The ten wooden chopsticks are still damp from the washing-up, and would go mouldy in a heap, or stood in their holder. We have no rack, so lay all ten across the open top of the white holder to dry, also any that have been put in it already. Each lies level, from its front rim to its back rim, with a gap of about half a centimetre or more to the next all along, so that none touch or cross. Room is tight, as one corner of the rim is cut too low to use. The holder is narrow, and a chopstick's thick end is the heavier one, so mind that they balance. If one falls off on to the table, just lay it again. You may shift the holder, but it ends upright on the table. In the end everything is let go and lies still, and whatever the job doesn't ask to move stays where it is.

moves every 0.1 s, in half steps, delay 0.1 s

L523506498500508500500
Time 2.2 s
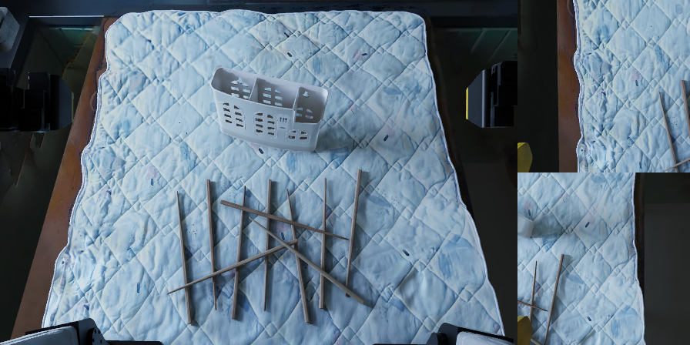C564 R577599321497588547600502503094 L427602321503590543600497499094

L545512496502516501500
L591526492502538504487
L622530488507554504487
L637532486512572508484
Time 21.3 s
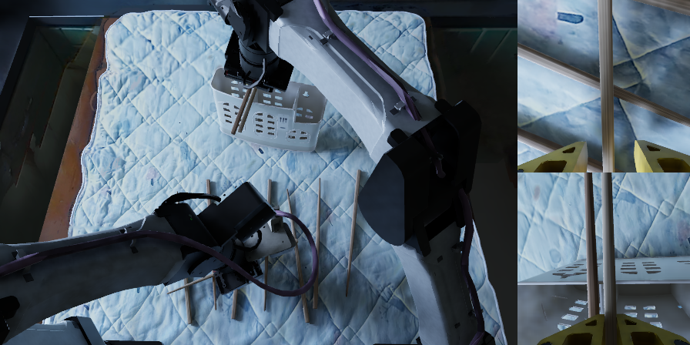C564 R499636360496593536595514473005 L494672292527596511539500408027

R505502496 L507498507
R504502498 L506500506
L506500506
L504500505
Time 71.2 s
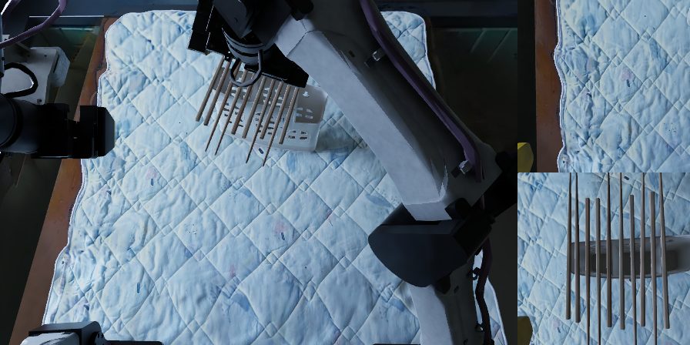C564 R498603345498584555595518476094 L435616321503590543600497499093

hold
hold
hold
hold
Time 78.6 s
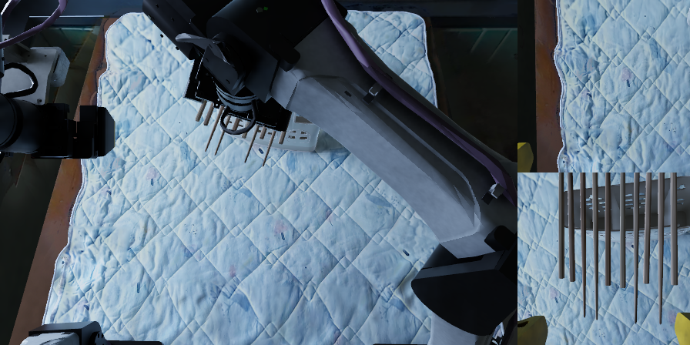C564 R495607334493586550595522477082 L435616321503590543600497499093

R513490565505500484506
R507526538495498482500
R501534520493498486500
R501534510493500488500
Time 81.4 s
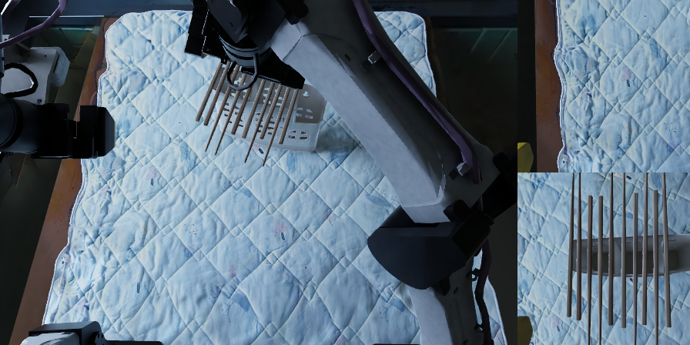C564 R497603344498584555596517477094 L435616321503590543600497499093

done
